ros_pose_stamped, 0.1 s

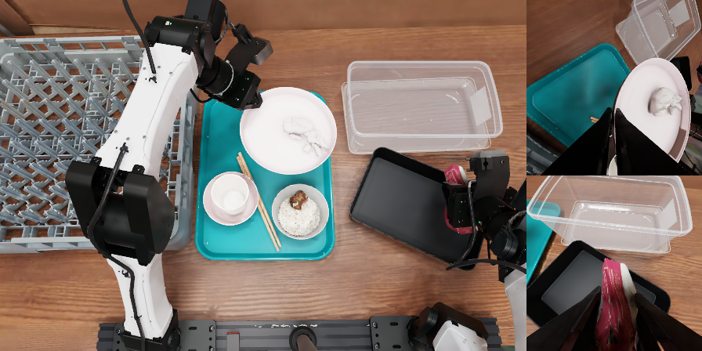R 267 -321 122, 67 2 -74, 6 -100 3, 34. L 438 60 174, 8 -54 -84, -60 -70 39, 5. Camera 65 39 788, 33 2 -94, -2 -100 -2
right_pose: {position: {x: 0.2668, y: -0.3209, z: 0.1218}, orientation: {x: 0.932, y: 0.035, z: 0.362, w: 0.004}}
right_gripper: {position: 0.0339}
left_pose: {position: {x: 0.4383, y: 0.0599, z: 0.1737}, orientation: {x: 0.912, y: -0.295, z: 0.126, w: 0.255}}
left_gripper: {position: 0.0052}

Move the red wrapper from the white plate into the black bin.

right_pose: {position: {x: 0.2548, y: -0.3202, z: 0.0649}, orientation: {x: 0.942, y: 0.029, z: 0.335, w: -0.012}}
right_gripper: {position: 0.0303}
left_pose: {position: {x: 0.4383, y: 0.0599, z: 0.1738}, orientation: {x: 0.912, y: -0.295, z: 0.127, w: 0.255}}
left_gripper: {position: 0.0000}
